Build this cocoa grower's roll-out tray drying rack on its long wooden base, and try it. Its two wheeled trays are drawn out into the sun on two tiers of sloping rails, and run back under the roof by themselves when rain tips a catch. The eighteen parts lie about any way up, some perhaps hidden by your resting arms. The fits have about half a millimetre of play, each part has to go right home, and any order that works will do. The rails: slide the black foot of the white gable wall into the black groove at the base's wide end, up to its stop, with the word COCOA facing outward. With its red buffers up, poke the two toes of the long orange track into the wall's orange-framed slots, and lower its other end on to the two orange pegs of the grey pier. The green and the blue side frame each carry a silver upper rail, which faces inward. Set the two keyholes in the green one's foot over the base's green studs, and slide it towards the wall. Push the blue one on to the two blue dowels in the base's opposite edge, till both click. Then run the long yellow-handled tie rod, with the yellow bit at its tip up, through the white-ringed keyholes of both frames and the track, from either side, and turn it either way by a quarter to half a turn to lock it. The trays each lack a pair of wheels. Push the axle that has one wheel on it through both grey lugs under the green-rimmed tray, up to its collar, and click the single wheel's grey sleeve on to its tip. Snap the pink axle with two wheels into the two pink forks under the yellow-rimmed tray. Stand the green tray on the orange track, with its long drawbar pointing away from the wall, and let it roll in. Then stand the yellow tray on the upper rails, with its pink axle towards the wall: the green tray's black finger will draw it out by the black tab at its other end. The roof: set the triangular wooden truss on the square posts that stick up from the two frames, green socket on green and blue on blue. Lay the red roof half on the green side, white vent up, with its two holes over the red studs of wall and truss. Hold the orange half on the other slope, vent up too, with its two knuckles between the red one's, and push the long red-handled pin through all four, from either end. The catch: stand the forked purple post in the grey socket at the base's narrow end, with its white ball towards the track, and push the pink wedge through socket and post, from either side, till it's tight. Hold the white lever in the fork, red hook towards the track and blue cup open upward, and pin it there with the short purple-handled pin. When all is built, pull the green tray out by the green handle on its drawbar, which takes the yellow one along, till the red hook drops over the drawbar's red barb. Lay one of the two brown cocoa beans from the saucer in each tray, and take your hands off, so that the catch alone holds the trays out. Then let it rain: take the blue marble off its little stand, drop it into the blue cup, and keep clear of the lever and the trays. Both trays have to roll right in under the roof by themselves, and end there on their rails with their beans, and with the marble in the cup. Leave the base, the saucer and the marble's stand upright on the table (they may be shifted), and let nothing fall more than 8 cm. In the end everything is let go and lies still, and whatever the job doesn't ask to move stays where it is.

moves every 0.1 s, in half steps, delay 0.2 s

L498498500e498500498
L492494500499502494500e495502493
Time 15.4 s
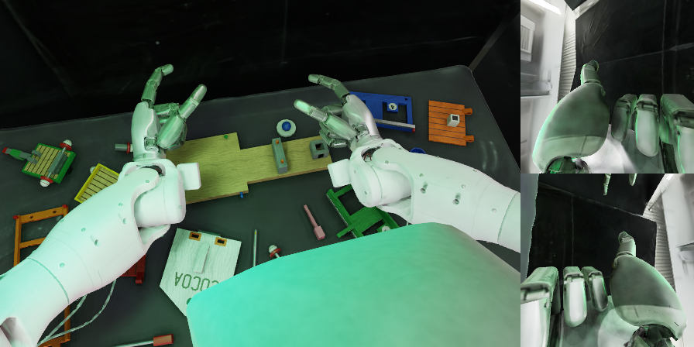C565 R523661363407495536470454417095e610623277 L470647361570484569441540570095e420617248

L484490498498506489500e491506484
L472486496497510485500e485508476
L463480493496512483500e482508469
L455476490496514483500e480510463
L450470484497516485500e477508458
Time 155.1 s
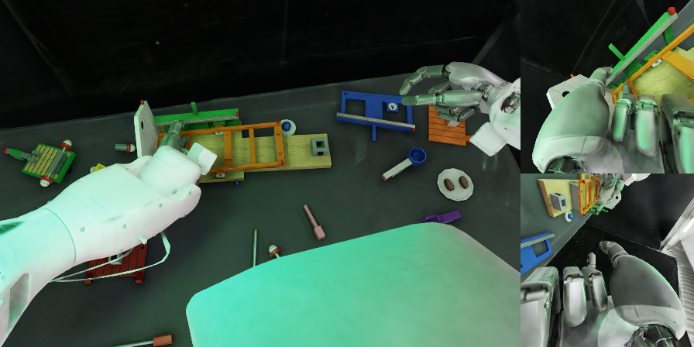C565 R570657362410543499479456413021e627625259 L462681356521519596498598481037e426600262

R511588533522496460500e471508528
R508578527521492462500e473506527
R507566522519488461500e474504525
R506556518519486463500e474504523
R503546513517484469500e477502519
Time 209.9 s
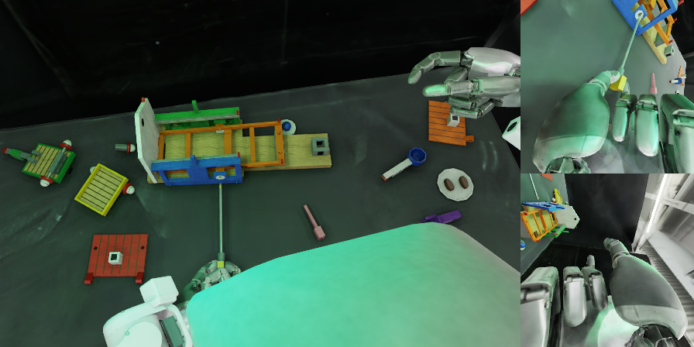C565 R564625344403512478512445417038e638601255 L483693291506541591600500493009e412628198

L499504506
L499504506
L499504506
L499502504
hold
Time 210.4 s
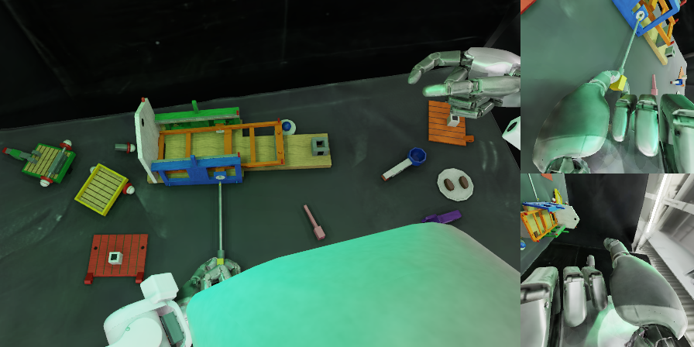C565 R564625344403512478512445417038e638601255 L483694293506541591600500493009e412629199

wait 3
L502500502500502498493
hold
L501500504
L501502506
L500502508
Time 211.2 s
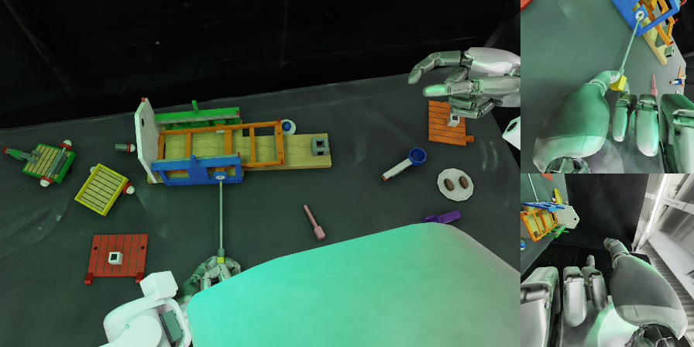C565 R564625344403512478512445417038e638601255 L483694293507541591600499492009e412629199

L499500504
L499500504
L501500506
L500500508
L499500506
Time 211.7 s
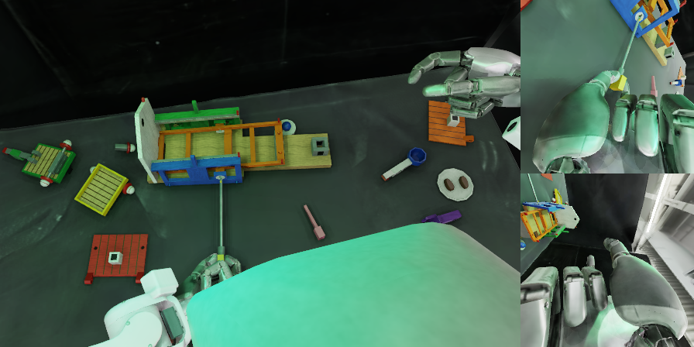C565 R564625344403512478512445417038e638601255 L483694294507540591600500492009e413630200

L499500506
L501500506
L500500508
L499500506
hold
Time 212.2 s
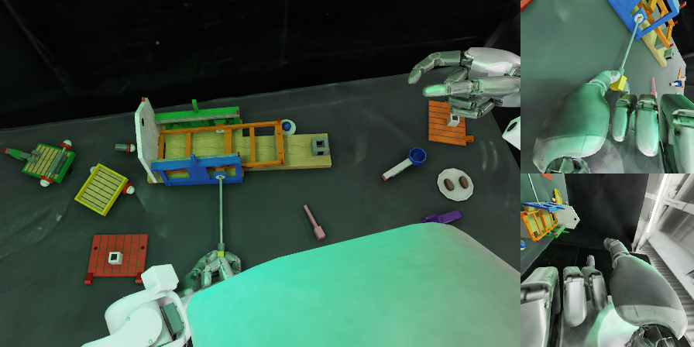C565 R564625344403512478512445417038e638601255 L483694296507541591600500492009e413631201

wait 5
L501500504
L500500508
L500500510
L500500510
L501500506
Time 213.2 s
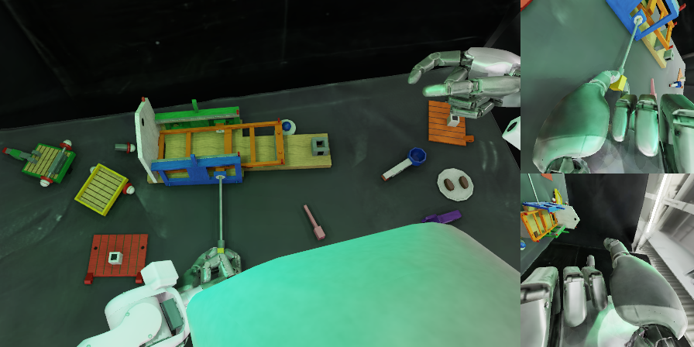C565 R564625344403512478512445417038e638601255 L483694298507541591600499492009e414631202

L501500504
L499500506
L499500506
L501500506
L501500506
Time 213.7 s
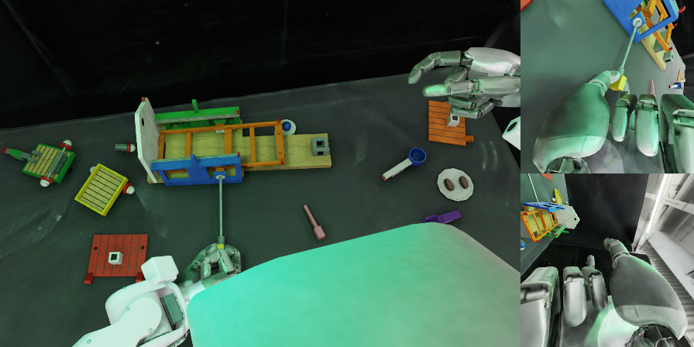C565 R564625344403512478512445417038e638601255 L483694300508540591600499492009e414632203

L499500506
L499500506
L501500506
L501500506
L500502508
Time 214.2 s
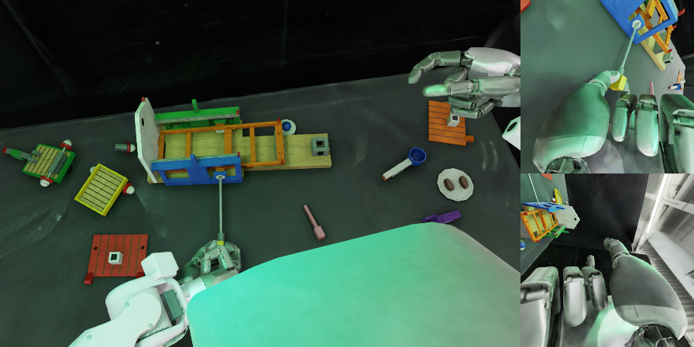C565 R564625344403512478512445417038e638601255 L483694301508541591600499492009e415633204

L498502508
L499500506
hold
hold
hold
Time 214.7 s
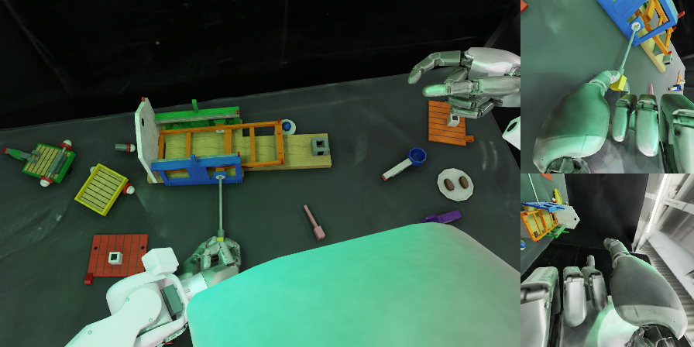C565 R564625344403512478512445417038e638601255 L483694303508541591600499492009e415633205

hold
L499500512
L499500524
L501500523
L501500523
L500500527
L499498522
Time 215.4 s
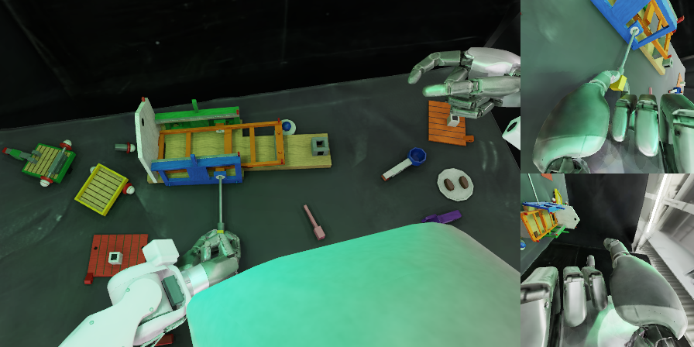C565 R564625344403512478512445417038e638601255 L482694308507541591600499492009e417635208

L499498522
L500500525
L500500525
L499500520
L500500518
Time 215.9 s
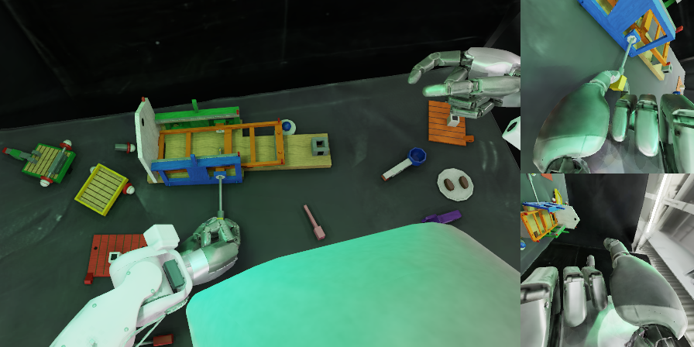C565 R564625344403512478512445417038e638601255 L482694313507541591600499492009e419637211

L500500518
L500500516
L500500508
L500500508
L502500511
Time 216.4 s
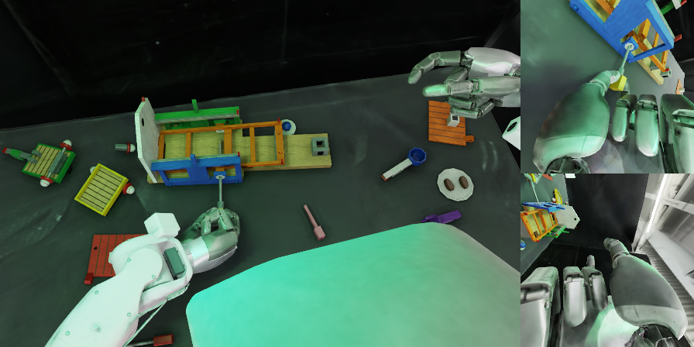C565 R564625344403512478512445417038e638601255 L482694318507540591600499492009e420638214

L502500511
L500500510
L500500510
L500500508
L501500506
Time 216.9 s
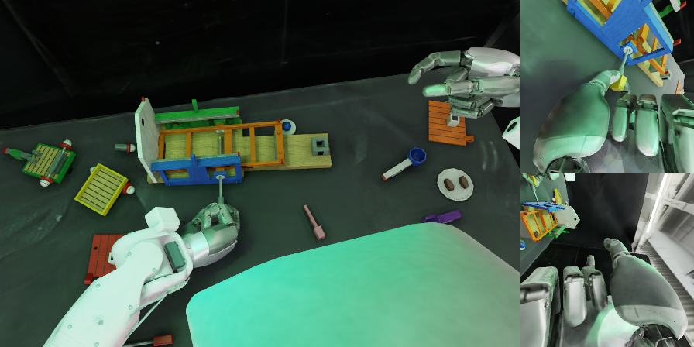C565 R564625344403512478512445417038e638601255 L482694321507541591600499492009e421639216

L501500504
L501500504
L501500506
L501500506
L501500506
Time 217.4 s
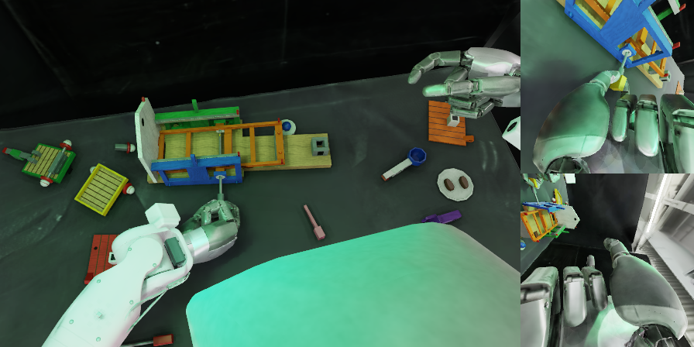C565 R564625344403512478512445417038e638601255 L482694322507540591600499492009e422639217

L501500506
L501500506
L501500506
L501500506
L501500506
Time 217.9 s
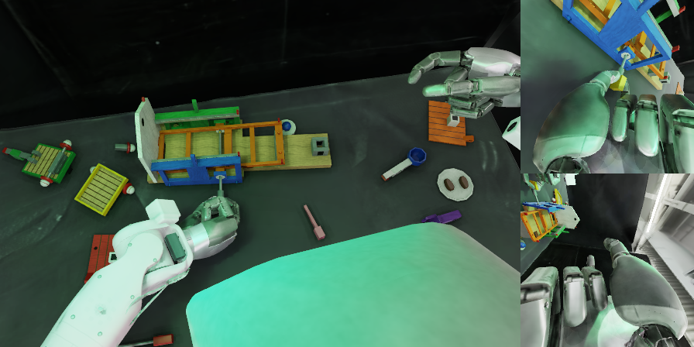C565 R564625344403512478512445417038e638601255 L482694324507541591600499492009e422639219

L501500504
hold
hold
hold
L501500506
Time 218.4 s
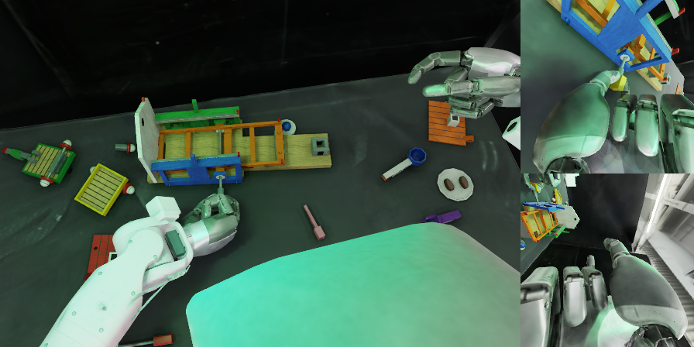C565 R564625344403512478512445417038e638601255 L482694325507541591600499492009e423639220

L500500510
L500500510
L500500510
L500500510
L500500508
L500500508
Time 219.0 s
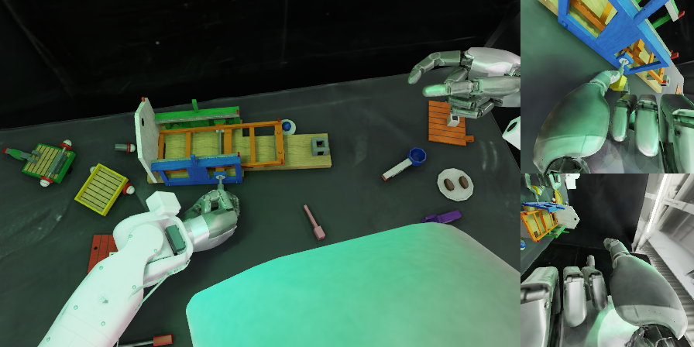C565 R564625344403512478512445417038e638601255 L481694328507541591600499492009e424640221

L500500508
L500500508
L501500506
L501500506
L501500506
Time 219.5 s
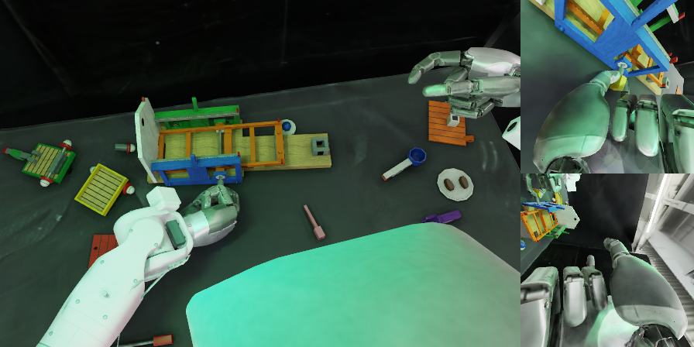C565 R564625344403512478512445417038e638601255 L481693330507541591600499492009e425640223

L501500506
L500500508
L500500508
L501500506
L501500506
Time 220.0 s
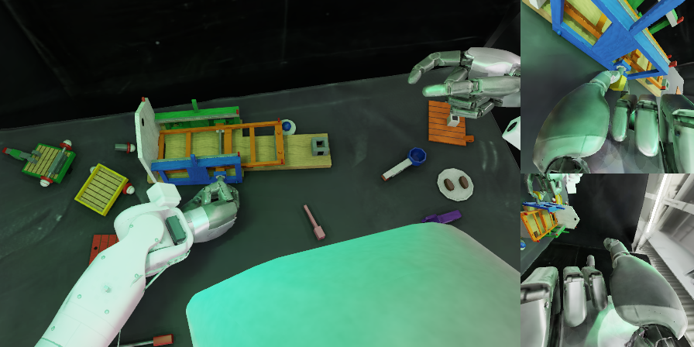C565 R564625344403512478512445417038e638601255 L481693332507541591600499492009e425640225

L499500504
hold
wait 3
L500500502501500515493
L500500502500500527493
L500500502501498533493
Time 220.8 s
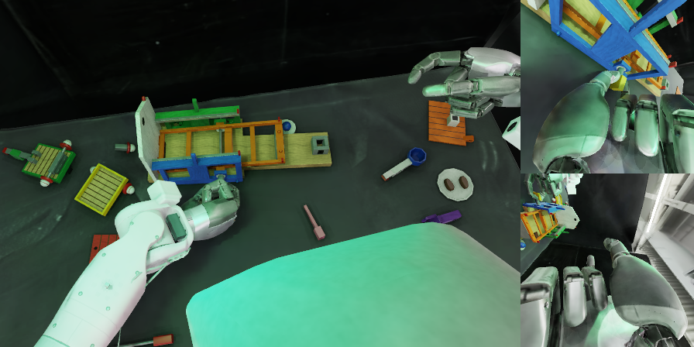C565 R564625344403512478512445417038e638601255 L482693332507541591600501492009e426640226

L500500502501498533493
L500500502498500534493
L500500502498500536493
L500500502501500523493
L500500502501498506493e496494507
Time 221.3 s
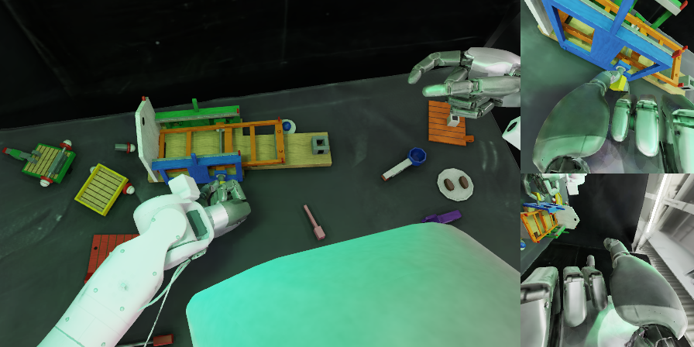C565 R564625344403512478512445417038e638601255 L482694332495542591595530492009e427640228

Le495492505
hold
hold
hold
L502498500500500500514
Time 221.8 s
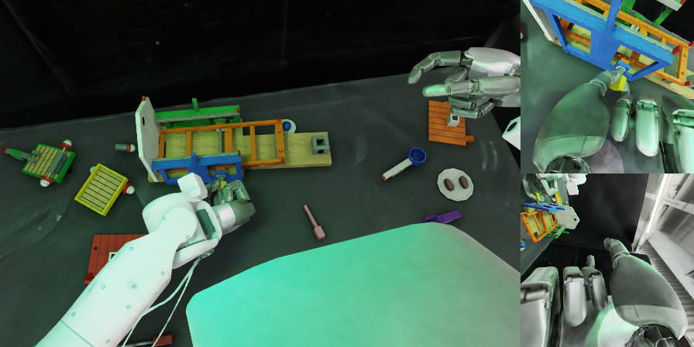C565 R564625344403512478512445417038e638601255 L482694333492542591593536492009e427639230

L506498499500500500513
L510496494500500500520
L511494488500500500512e487488503
L506496485500500500506e483482504
L500494490
L506496493
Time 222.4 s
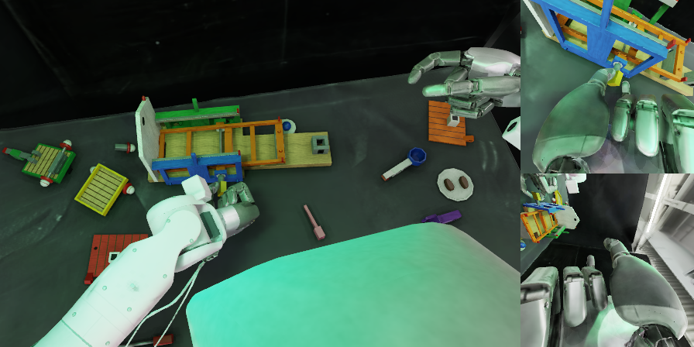C565 R564625344403512478512445417038e638601255 L484693331492542590593536492027e426638231

L509496498
L512496501e495488513
L514496501e494486517
L508496502
L508500500
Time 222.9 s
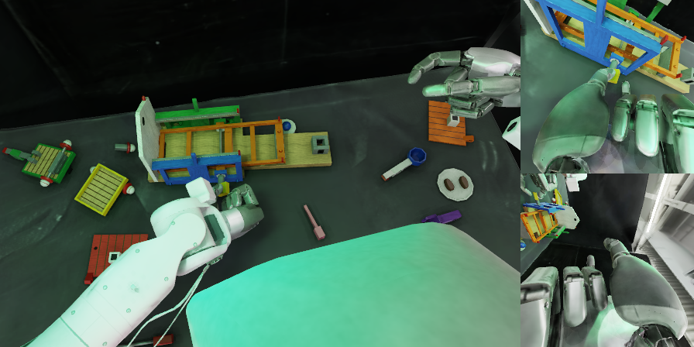C565 R564625344403512478512445417038e638601255 L486692330492542590593536492027e425636232

L510502500
L508502500e496488516
L506504501e494484517
L503502503
L506504501
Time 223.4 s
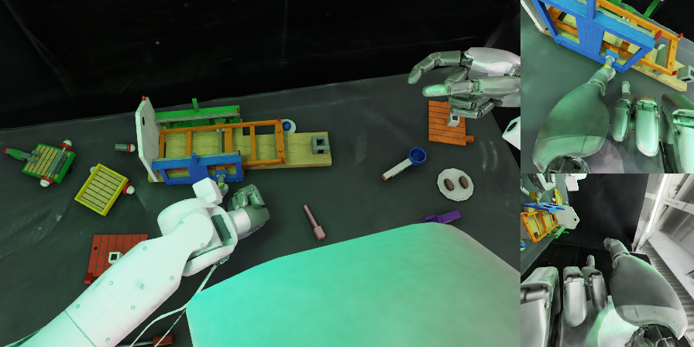C565 R564625344403512478512445417038e638601255 L489692330492542591593536492027e425635235

L506504501
L506504501e497488514
L504504501e494486515
L502504502
L504506501
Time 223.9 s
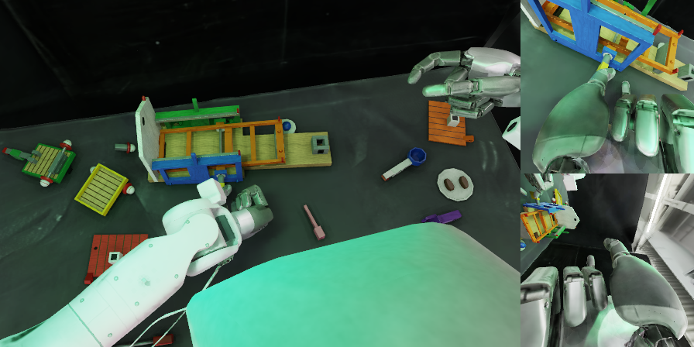C565 R564625344403512478512445417038e638601255 L490693330492542591593536492027e425633237

L504504501
L502504500
L502506500e495488511
L502506500e497486514
L500504502
